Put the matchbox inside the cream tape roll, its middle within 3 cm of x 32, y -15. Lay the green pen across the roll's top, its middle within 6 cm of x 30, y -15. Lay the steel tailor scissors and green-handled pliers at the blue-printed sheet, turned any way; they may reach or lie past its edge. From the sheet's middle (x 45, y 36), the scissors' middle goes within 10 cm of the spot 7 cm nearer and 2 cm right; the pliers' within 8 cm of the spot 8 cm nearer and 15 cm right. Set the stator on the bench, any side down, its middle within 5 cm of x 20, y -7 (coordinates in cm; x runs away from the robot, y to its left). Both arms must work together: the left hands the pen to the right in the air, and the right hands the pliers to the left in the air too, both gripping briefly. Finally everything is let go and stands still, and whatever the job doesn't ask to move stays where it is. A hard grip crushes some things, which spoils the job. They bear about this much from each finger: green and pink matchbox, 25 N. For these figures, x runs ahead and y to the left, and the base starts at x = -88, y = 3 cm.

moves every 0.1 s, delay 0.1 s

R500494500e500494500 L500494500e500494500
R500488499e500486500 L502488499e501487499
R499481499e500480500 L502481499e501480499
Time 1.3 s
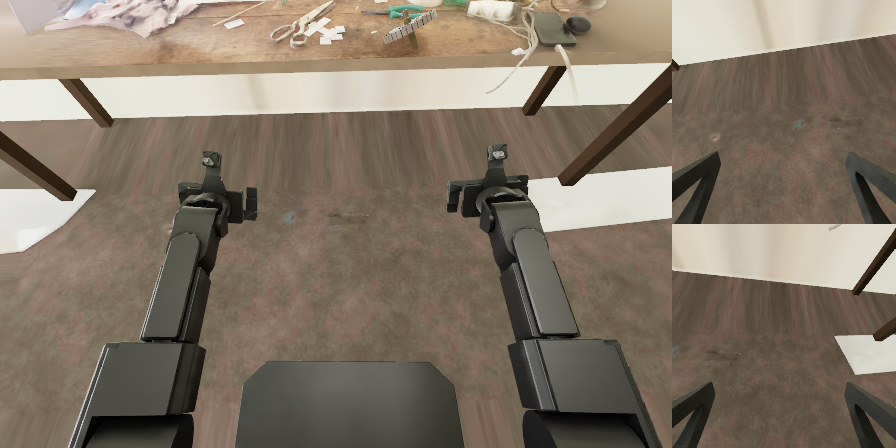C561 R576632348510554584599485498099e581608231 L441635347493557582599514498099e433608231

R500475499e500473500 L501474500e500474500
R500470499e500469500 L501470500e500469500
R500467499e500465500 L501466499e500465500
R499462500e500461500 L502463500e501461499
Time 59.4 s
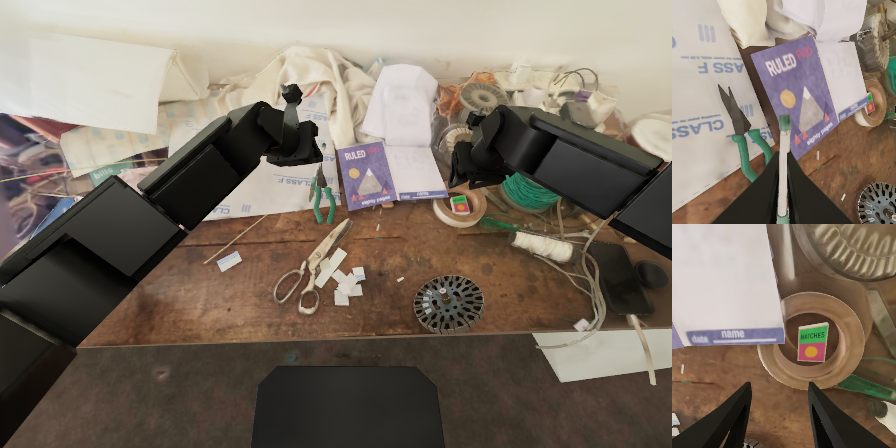C561 R563628345486598511599514500043e612562279 L491618356555578531583452471005e416579281

R479483493508499517500 L513491499500500490500
R478480496509499517500 L514491500500500490500
R479478498509499517500 L516490500501500489500
R478478497508499517500 L517491500501500489500
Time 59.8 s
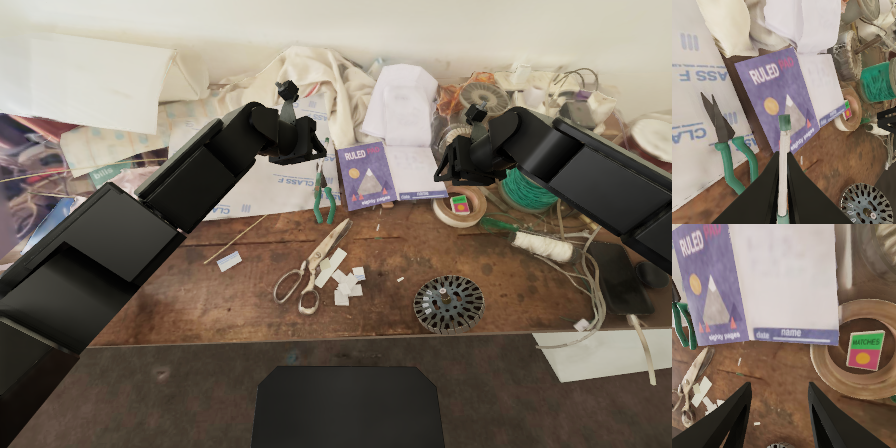C561 R552622343462590522592538505043e615566272 L494614356564569533577443471005e416581278

R479479497508499517500 L515492499500501490500
R479479497509499517500 L515492500500501489500
R479480497509500517500 L514492501500500489500e512510495
R477480497508499517500 L513495500499499490500e513511494
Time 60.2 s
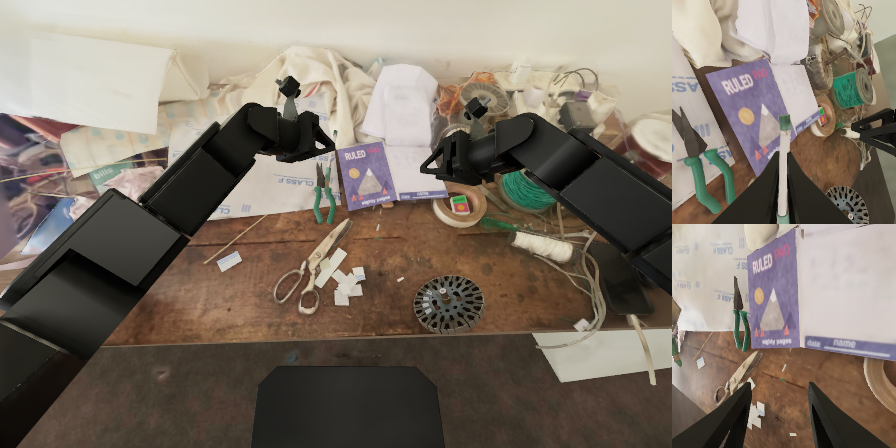C561 R543615343441575531580558511043e616571266 L498610356574559534568433468005e417583277

R477480497508499517500 L515495499499499490500
R474479498509499518500e489521485 L515492500500500489500
R472479496508499518500e487522485 L514491501500500489500
R473481496508500518500 L513494501500500490500
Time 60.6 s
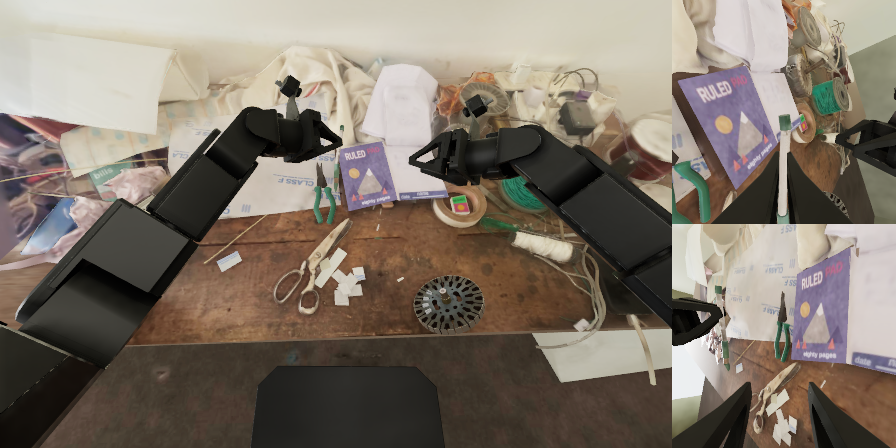C561 R534608342425555538564574520043e614578260 L502607356581548534558425468005e420587274

R475479497508499517500 L514495501500500490500
R479482498507499515500 L513495501499500491500
R486488499505500510500 L510497500499500493500
R490498503501501505500 L510496500499500493500
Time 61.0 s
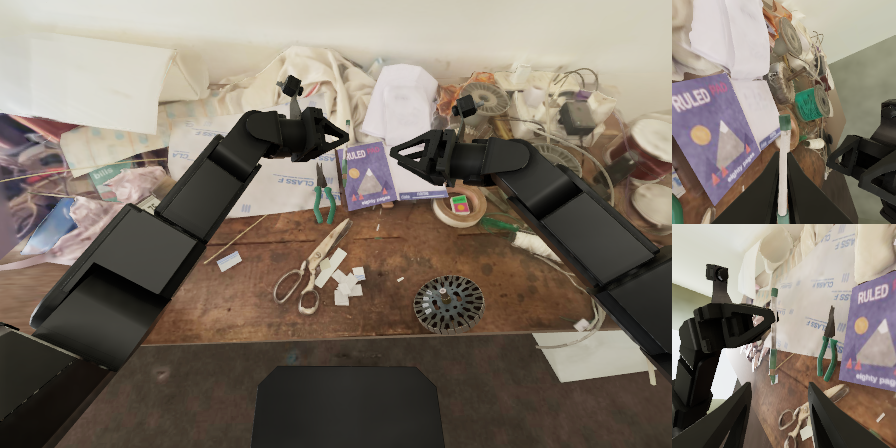C561 R524600340415532542546583530043e609584257 L505604356586538535549420467005e422589273

R492502506 L510496500499500493500
R490502507 L511496500499500494500
R492499506 L509497500499500495500
R494499506 L507499500499500497500
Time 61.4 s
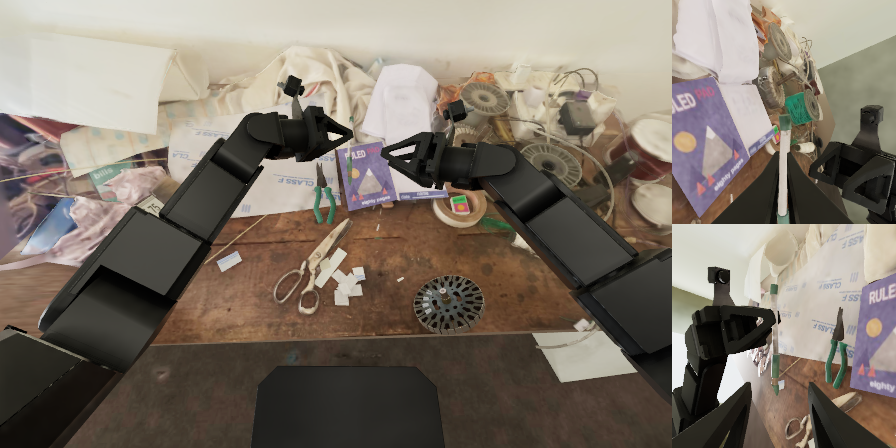C561 R520602341414529542543586528043e606587257 L507603356588532535544417466005e424590273

R494498507 L506501500
R493497507 L506500500
R492496507 L506500499
R493497506 L506500499
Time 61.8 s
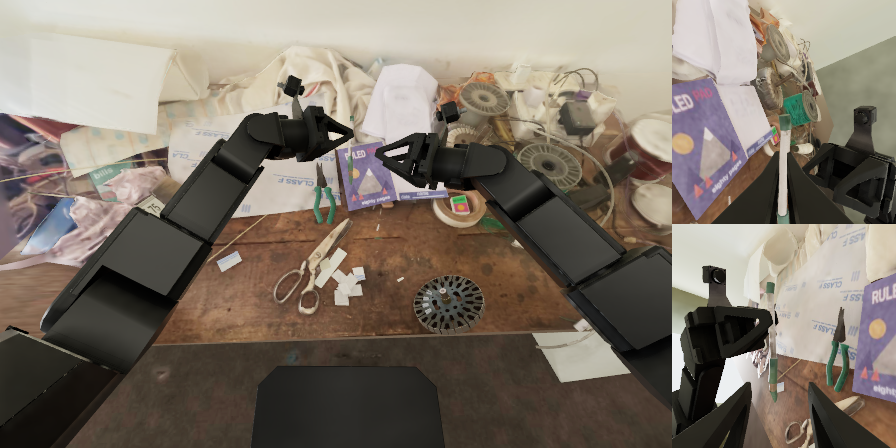C561 R518603342414529542543586528043e604588258 L507603356588531535543416466005e424590273

R496496505 L505500499
R498495504
R500495504
R500494504
